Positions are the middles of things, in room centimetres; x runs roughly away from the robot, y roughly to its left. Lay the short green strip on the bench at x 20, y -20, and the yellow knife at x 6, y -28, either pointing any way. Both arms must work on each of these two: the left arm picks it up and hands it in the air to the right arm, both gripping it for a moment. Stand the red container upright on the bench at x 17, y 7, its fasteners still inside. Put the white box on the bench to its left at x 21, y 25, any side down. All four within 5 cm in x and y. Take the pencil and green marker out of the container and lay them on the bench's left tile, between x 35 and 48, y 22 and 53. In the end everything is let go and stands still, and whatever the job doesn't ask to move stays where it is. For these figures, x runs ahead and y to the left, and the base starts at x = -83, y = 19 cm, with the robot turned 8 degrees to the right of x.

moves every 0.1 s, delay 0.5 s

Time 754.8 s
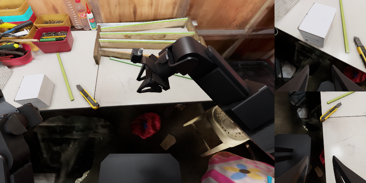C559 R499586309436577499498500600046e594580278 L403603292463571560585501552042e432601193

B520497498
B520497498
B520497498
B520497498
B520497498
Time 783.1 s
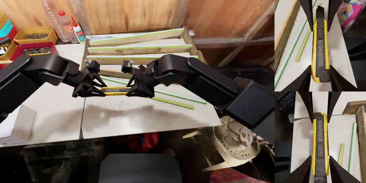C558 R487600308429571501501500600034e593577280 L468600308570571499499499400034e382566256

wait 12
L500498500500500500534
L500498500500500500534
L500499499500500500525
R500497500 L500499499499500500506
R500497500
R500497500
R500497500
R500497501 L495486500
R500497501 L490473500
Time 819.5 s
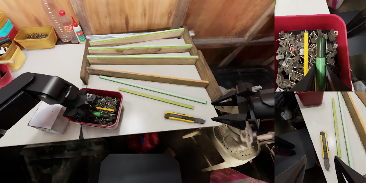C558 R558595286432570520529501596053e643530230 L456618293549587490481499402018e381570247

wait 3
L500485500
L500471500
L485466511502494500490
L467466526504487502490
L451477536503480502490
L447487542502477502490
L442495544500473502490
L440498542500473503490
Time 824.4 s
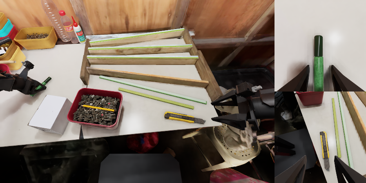C558 R558595286432570520529501596053e643530230 L374634337522587544590499456041e376562248

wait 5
L500485500
L500471500
L505456499502503501500
L510446501504506501500
L522445495505514502500
L539451490505520502500
L556459484504524501500
L561460484504526501500
L558463481504527501500
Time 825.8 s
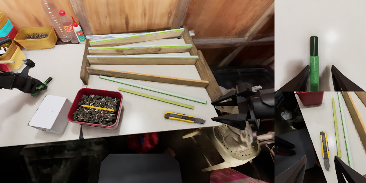C558 R558595286432570520529501596053e643530230 L379630336524589539590495456041e375562246

L555468478504527501500
L549476475504527501500
L547481473504527501500
L545484472503527501500
L548484473504528500500
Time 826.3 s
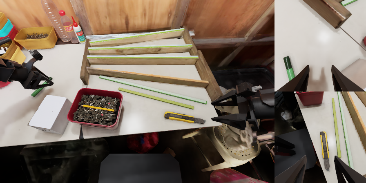C558 R558595286432570520529501596053e643530230 L405613329539587530567496426041e372558242

L548482476505527499500
L552484475504527498500
L547485477503524498500
L540485480504522498500
L530486485504517498500
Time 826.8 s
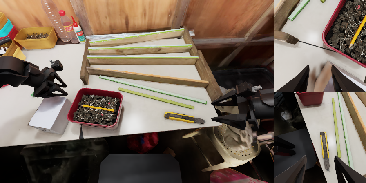C558 R558595286432570520529501596053e643530230 L425611315546588511532495405041e373558243

L524487489504513499500
L513487495504508499500
L506486499503504498500
L501487501503502499500
L501488502503501499500
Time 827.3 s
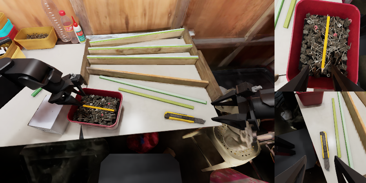C558 R558595286432570520529501596053e643530230 L446610302549587492491496401041e377561250

L500488502503501499500
L500488501503501500500
L499490501
L499493500
L499496500
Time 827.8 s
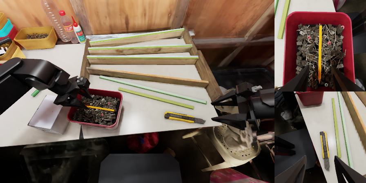C558 R558595286432570520529501596053e643530230 L450609301549587489485496401041e378562253

L499497501
L498497501
L498498501
L498498501
L498498500
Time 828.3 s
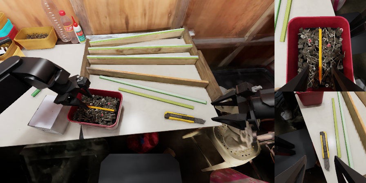C558 R558595286432570520529501596053e643530230 L451607300549586490483498401041e378562253

L498498500
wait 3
L504507499500500500495
L507515499500500500495
L507515498
L512516494497500498500
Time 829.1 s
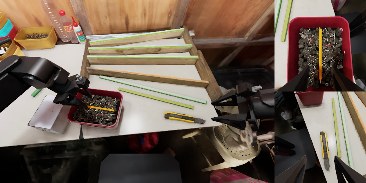C558 R558595286432570520529501596053e643530230 L451607300549586491483499401041e378562253

L512520493
L510517493
L509516494497500499500
L507516495e505506500
L509517495497499499500e505506500
L506514493497500500500
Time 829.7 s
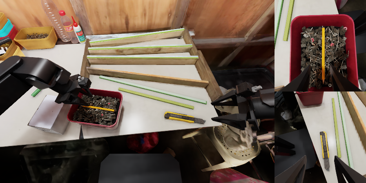C558 R558595286432570520529501596053e643530230 L452609302548587494484502401037e379563253

L505514494
L507515494497500500500
L509517493496500500500
L508516494497500500500
L506514494497499499500
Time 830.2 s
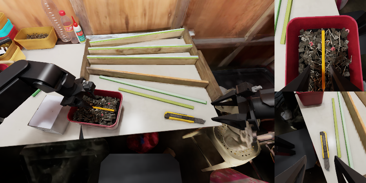C558 R558595286432570520529501596053e643530230 L454612301549587494483503401037e380566253

L505512493496499499500
L504510495497499500500e502502501
L504509496
L501509495
L501508496
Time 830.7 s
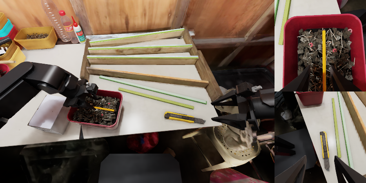C558 R558595286432570520529501596053e643530230 L455615301549587494483502401037e381567253

L501506499
L502504498
L503503497
L503502497
L502501498
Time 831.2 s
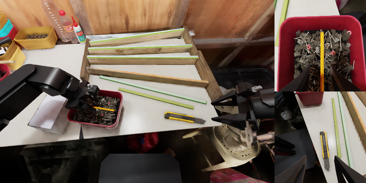C558 R558595286432570520529501596053e643530230 L456616300549587493483501401037e382568253

hold
hold
hold
L500499500500500500464
L500499500500500500464
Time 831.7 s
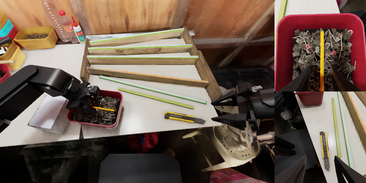C558 R558595286432570520529501596053e643530230 L456617300549587492484500401037e382568253

L500499500500500500479
hold
hold
hold
hold
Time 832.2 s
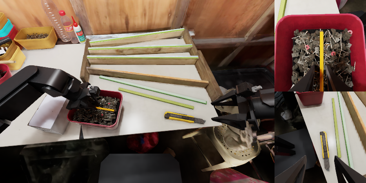C558 R558595286432570520529501596053e643530230 L456617300549587492483500401005e382569253

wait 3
L499485500
L498470500
L482467511501493500496
L462465526505485502496
L446476533504478503496
L444485534503476501496
L442492535501474501496
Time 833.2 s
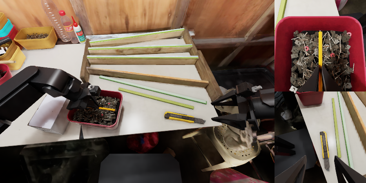C558 R558595286432570520529501596053e643530230 L458616299550586489485497401005e381568252

L438499531499473502496
L437497532500473502496
L437495532500473501496
L440504532500473501496
L443512532500473502496
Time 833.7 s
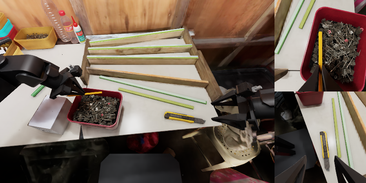C558 R558595286432570520529501596053e643530230 L439607313551586509519499402005e374558248

L449523530500473502496
L453527530500474500496
L466528526499478498496
L469524525500480499496
L474515522502485500496
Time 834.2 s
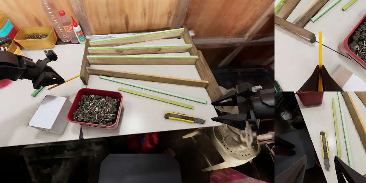C558 R558595286432570520529501596053e643530230 L415609328542586529558499418005e372556244

L479510518502489500496
L487506517502494500496
L491505514502497499496
L493506511502498499496
L493509508
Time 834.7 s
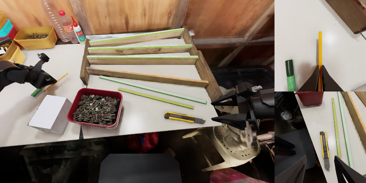C558 R558595286432570520529501596053e643530230 L395626338526588540585499447005e375562246

L496503507
L499502503
L501500503
L501499503
L501499502
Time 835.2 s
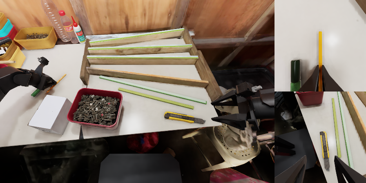C558 R558595286432570520529501596053e643530230 L390633342524587544589499454005e378565249

L501500502
hold
hold
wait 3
L500499500500500501526
L501499500500500501526
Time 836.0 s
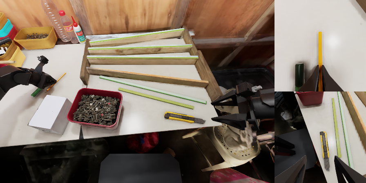C558 R558595286432570520529501596053e643530230 L389633344524586545589499455005e379565251

L501497501501500500520
L499494502
L499495501
L499495500
L499496499
L497484499
L497470499
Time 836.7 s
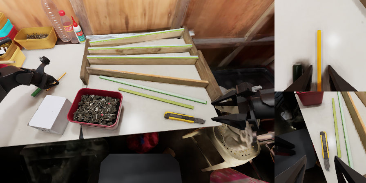C558 R558595286432570520529501596053e643530230 L390634344523587544589500454029e379565251

L492455498503500499500
L477445494505497500500
L463442486506495501500
L465442483506495500500
L468447484505496500500
L474452487505497500500
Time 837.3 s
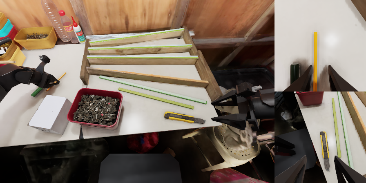C558 R558595286432570520529501596053e643530229 L392630343524587543589497455030e378564249

L480463490504497501500
L485472492503498501500
L494482496
L497489498
L500493499
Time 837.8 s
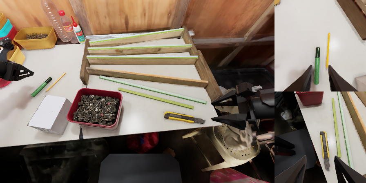C558 R558595286432570520529501596053e643530230 L376606337523582552593498464030e369553237

L499493500
L499492500
L498492500
L498493500
L499495500
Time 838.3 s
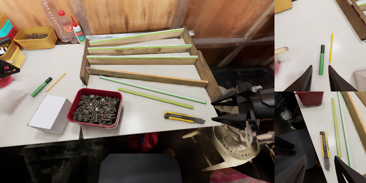C558 R558595286432570520529501596053e643530230 L372599334521581554594498466030e366547232

L500497501
L501498500
L500498501
hold
hold
hold
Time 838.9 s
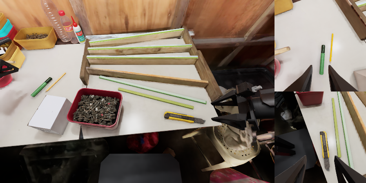C558 R558595286432570520529501596053e643530230 L371597334521581555594499466030e366546232

hold
hold
hold
hold
hold
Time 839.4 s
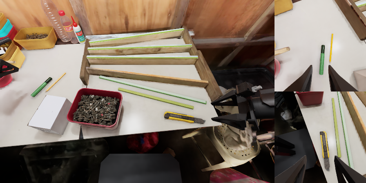C558 R558595286432570520529501596053e643530230 L371597334521581555594499466030e366546232

hold
hold
hold
hold
hold
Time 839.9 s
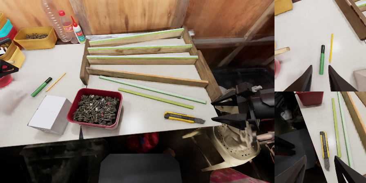C558 R558595286432570520529501596053e643530230 L371597334521581555594499466030e366546232

hold
hold
hold
hold
hold
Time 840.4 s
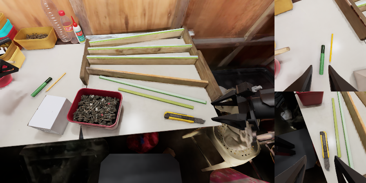C558 R558595286432570520529501596053e643530230 L371597334521581555594499466030e366546232

done
